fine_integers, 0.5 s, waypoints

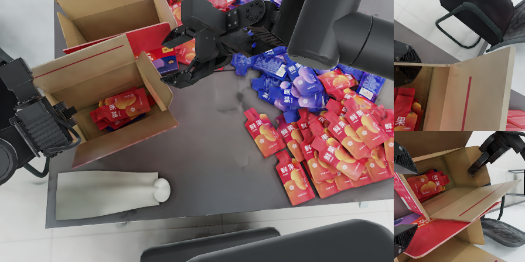R 506 71 227, 16 73 -66, 99 -14 9, 76. L 454 332 119, 45 21 -87, 42 -91 0, 4. Camera 150 49 833, 30 -4 -95, -13 -99 0
50642,7106,22666,-18485,-16741,-9258,7641,45431,33226,11938,-28673,-6296,-7591,360

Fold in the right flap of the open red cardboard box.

52246,3500,18956,-19295,-14837,-9354,7753,45403,33288,12018,-28687,-6312,-7571,0
